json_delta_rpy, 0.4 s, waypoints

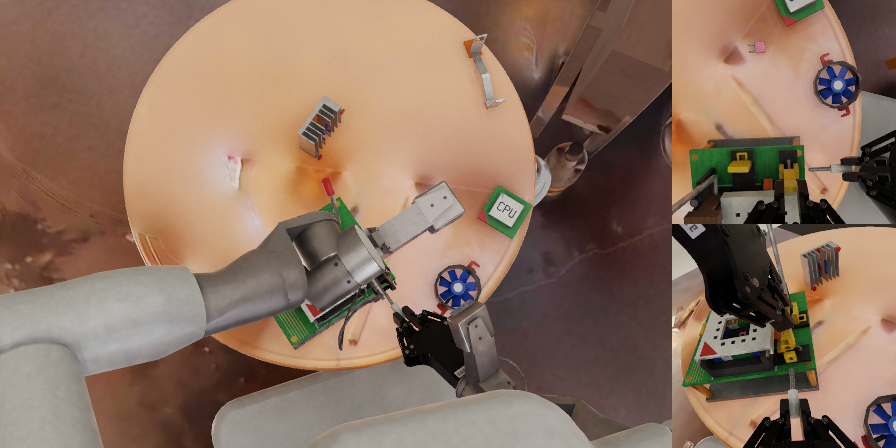R 231 -105 84, 79 36 -49, 27 -93 -25, 9. L 301 -87 138, 8 -27 -96, -97 -26 0, 11. Camera 113 32 1304, 22 -7 -97, -30 -95 0

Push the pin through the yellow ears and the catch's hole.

{"right": {"position": {"x": 0.2, "y": 0.1, "z": 0.1}, "rotation": {"roll": 0.0, "pitch": -0.1, "yaw": -0.1}, "grip": 0.00}, "left": {"position": {"x": 0.5, "y": 0.3, "z": -6.0}, "rotation": {"roll": 0.0, "pitch": 0.1, "yaw": 0.1}, "grip": 0.00}}
